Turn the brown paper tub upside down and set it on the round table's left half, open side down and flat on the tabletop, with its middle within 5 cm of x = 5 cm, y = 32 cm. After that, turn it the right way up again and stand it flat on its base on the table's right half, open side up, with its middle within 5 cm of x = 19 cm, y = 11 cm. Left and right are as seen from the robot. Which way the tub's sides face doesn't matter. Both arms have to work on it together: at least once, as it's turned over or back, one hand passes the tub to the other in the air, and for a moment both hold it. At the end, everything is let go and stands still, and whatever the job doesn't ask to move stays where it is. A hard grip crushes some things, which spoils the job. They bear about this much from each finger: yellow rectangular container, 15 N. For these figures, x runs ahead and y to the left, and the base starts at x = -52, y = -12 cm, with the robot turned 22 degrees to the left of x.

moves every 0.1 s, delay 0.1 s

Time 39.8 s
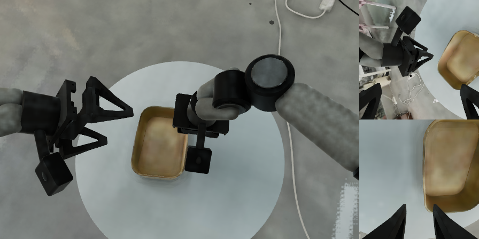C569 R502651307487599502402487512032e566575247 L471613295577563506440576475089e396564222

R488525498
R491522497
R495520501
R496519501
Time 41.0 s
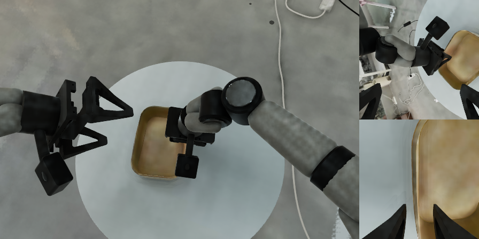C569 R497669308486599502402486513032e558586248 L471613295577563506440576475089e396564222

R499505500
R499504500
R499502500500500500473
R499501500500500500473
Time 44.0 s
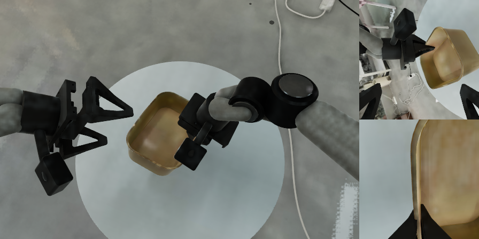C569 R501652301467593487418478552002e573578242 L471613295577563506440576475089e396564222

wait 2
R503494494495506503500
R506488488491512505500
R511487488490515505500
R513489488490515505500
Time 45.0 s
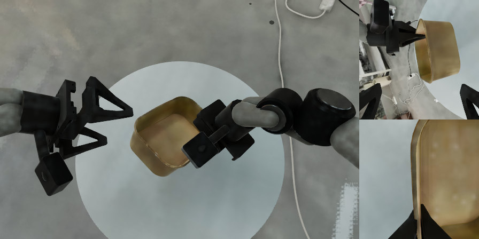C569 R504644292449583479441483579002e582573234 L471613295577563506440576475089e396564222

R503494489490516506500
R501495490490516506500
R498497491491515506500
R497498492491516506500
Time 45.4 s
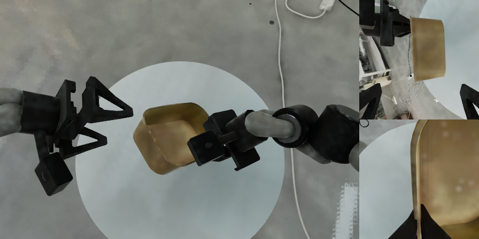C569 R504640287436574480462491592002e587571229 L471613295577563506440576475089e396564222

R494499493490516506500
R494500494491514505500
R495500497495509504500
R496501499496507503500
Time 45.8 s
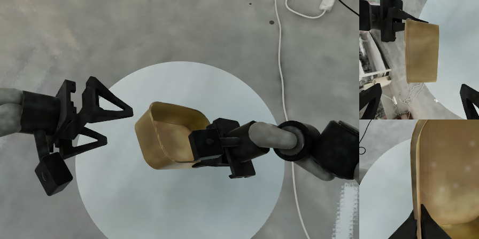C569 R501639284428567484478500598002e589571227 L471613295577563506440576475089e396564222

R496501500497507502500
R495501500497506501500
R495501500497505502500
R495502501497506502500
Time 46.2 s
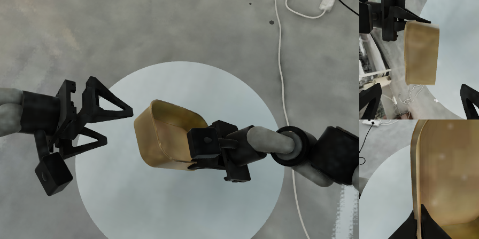C569 R499639284424564486485504599002e589571226 L471613295577563506440576475089e396564222

R495501500497506502500
R496500500498504501500
R498501500
R500502500
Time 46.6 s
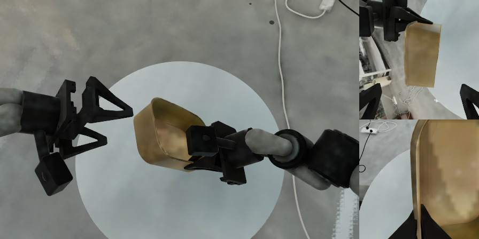C569 R498639284422562488490508599002e589572226 L471613295577563506440576475089e396564222

hold
hold
hold
hold
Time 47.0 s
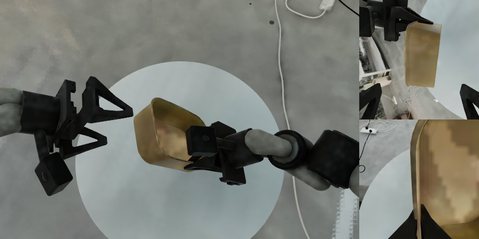C569 R498639284422562488491508599002e589572226 L471613295577563506440576475089e396564222

hold
hold
L510511502
L518519504500501499500
L521521505
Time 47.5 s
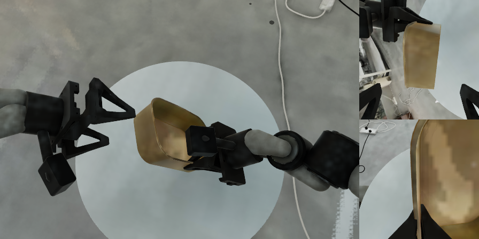C569 R498639284422562489491508599002e589572226 L473615295577563505439576476089e397565223

L514514504
L510509504500500500500
L510508504
L511508503
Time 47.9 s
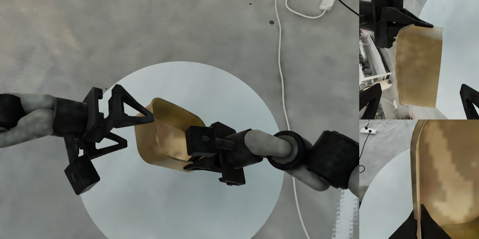C569 R498639284422562489491508599002e589572226 L479621296578562503440576477089e399571226

L508508502
L506507502
L506506502
L505505501
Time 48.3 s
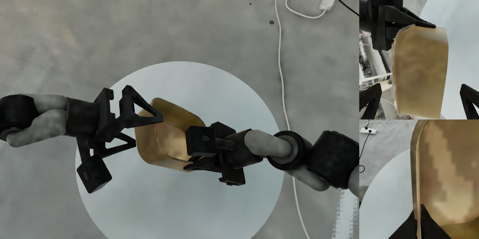C569 R498639284422562489491508599002e589572226 L482623296578562503440577477089e400573228

L504506501
L503505501
L504504500
L503505500
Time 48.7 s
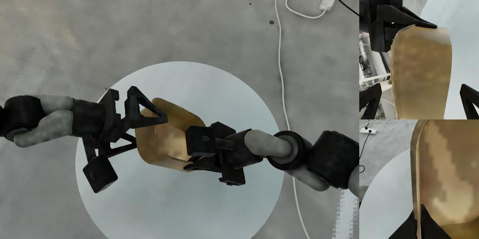C569 R498639284422562489491508599002e589572226 L484624297578562504440577477089e401574229

L502504500500500500464
L502503500500500500464
L501501500500499500478
hold
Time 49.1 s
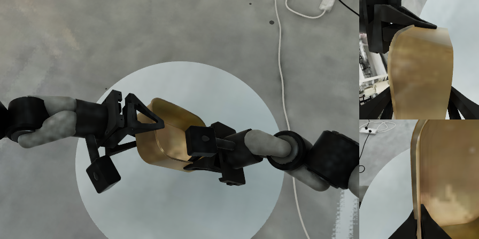C569 R498639284422562489491508599002e589572226 L484625297578562504440577477055e401575229

hold
hold
hold
hold
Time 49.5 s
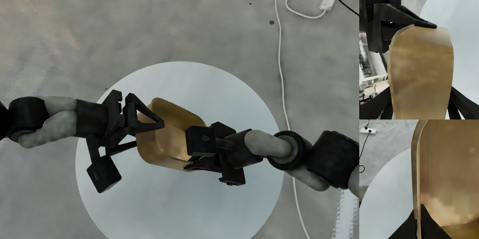C569 R498639284422562489492508599002e589572226 L484625297578562504440577477055e401575229

hold
hold
R500500500500500500532
R500500500500500500532
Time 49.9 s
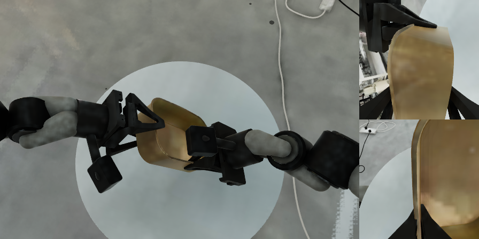C569 R498639284422562489492508599008e589572226 L485625297578562504440577477055e401575229

R500500500500500500519
hold
hold
hold
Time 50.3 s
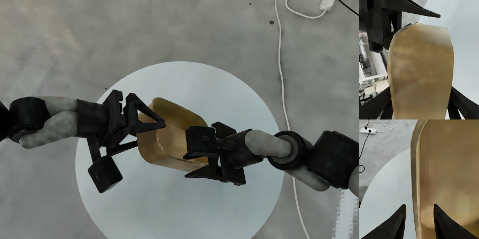C569 R498639284422562489492508599033e590571226 L485625297578562504440577477055e401575229

hold
R512491502 L499500500495498499500
R524482504 L498499500490495498500
R532477506 L497499501489494498500
R522481508 L497497503494496499500
R520481505 L496498504494496500500
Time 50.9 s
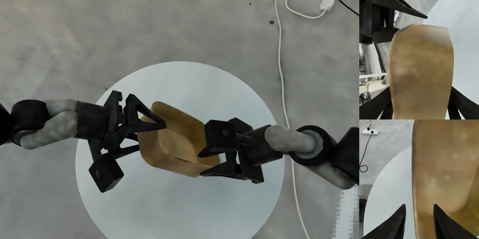C569 R506635284422562489492509599033e592567222 L485625296581559501445576465055e401575229

R524478503 L495500503490494499500
R531475506 L495500502489493498500
R522482508 L495500502493496499500
R516487505 L494500502491495499500
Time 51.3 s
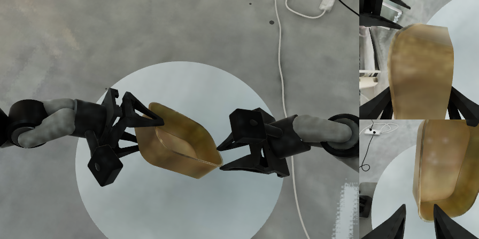C569 R514627285422562488492509599033e594561219 L485625296582557499450572452055e401574228

R517487503 L493499502486492498500
R512489503 L492500501483490497500
R508494505 L489501502483490497500
R502497502 L488502502483491497500
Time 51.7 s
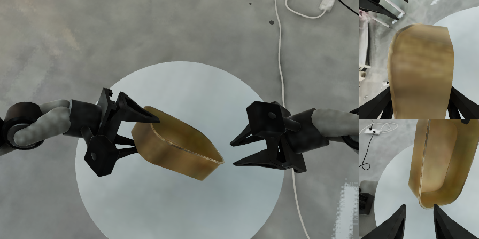C569 R518624286422562488492509599033e595559216 L483624296585552497459562433055e400573227

R502497502 L488502501483491497500
R502497502 L488503501483490497500
R501497502 L488504500483490498500
R501497502 L488504499483491497500
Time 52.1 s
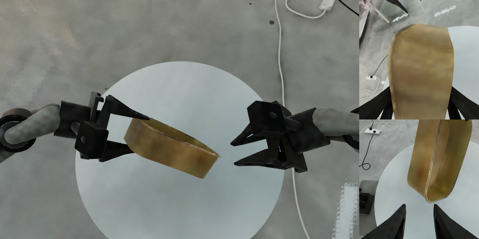C569 R518624286422562488491509599033e595558216 L479625296588547496473545415055e399572226

R501498501 L487504498483491497500
L487504499483491496500
L487506497482491496500
L488507498482491496500
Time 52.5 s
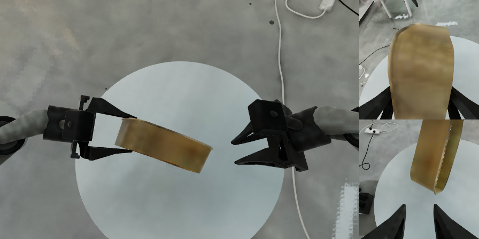C569 R518623286422562488491508599033e595558216 L474627296591541498487523404055e398570223

L487508498482491497500
L487507498483492497500
L486507498483492496500
L486508498483491496500
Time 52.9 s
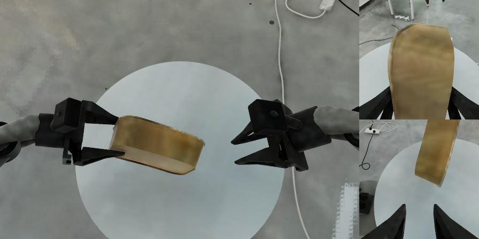C569 R519623286422562488491508599033e595558216 L470629295593535499500499400055e396570221

L485510498482490496500
L484511498482491497500
L485510498482491497500
L485510499483491496500
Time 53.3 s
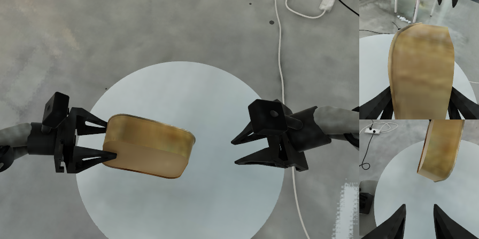C569 R518623286422562488491508599033e595558216 L465633294595530504513470405055e395570219

L485511499483491496500
L485513498482490496500
L486512498482490496500
L486513499483491496500
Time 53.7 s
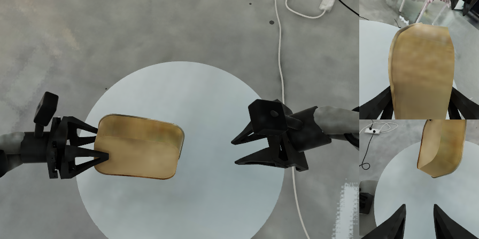C569 R519623286422562488491508599033e595558216 L460638294596526510523447418055e395570219

L486513499483491496500
L488513499482491496500
L489512500483491496500
L489514501483490496500
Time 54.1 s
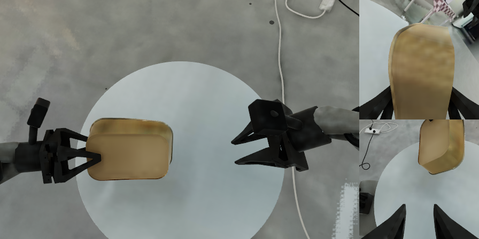C569 R519623286422562488491508599033e595558216 L455642293596524515528429435055e395571218

L491514500483490496500
L493516501483491496500
L494515502483491496500
L495516502483490496500
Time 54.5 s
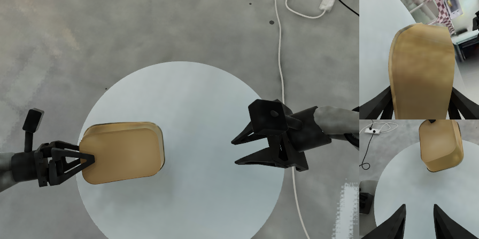C569 R519623286422562488491508599033e595558216 L451649292595524522531414460055e395573219

L495515503484490496500
L496516503484491496500
L497517503483491496500
L499517504484490495500
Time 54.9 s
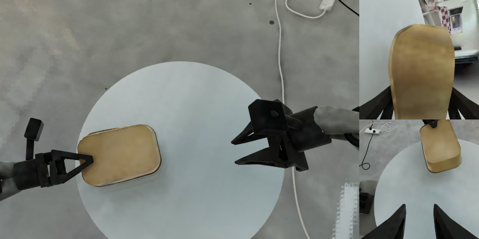C569 R519623286422562488491508599033e595558216 L448656292593525528530405487055e396577220

L500515504486491496500
L501511502490495497500
L501507504496497498500
L501506505499498499500
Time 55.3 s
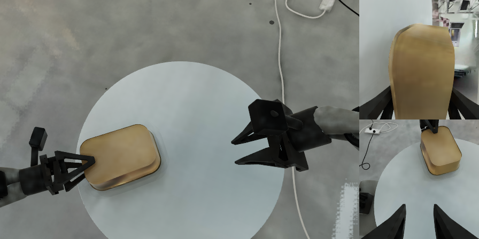C569 R519623286422562488491508599033e595558216 L447662292591526533525403507055e398582222

L501507504
L501507503499499500500
L501505503
L501505503499499499500
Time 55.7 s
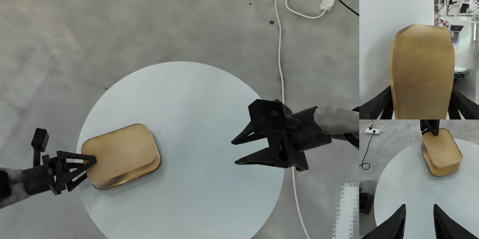C569 R519623286422562488491508599033e595558216 L448664292590526534525403508055e399583222

L501505503
L501505502499500500500
L501503502
L501500503
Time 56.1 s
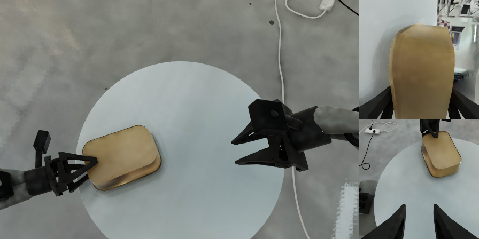C569 R519623286422562488491508599033e595558216 L447666292590527534525404510055e400585223

L501499503
L501499503
L501499503
L501499503
L501499502
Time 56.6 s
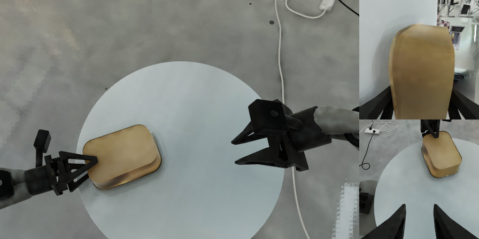C569 R519623286422562488491508599033e595558217 L448666293590527534525404510055e400585223

hold
hold
R489507507501497494500 L502498501499499504510
R479515514501494489500 L503496502497499508510
R475512512501493491500 L505494502498500506507
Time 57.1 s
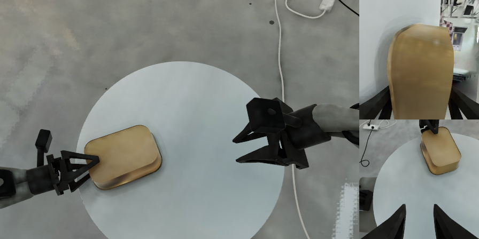C569 R519625288426566488491509599033e594559219 L449667292589531533528405513061e400585223

R473512511501493492500 L499493506498500509512
R474517515501493490500 L499496503496499513512
R475518515500494490500 L503495502497500512507
R470516512500493491500 L501494504498500511512
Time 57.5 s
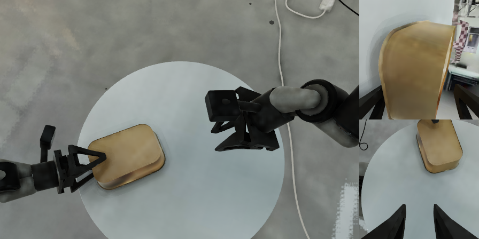C569 R510631294437576483484510598033e587565230 L451666293585544530540410518076e399580224

R471519514501493489500 L498496503497499512511
R473521512500493490500 L499496502497499511506
R471521511500493490500 L493497500498499507500
R473522513501493489500 L486499497499499505500
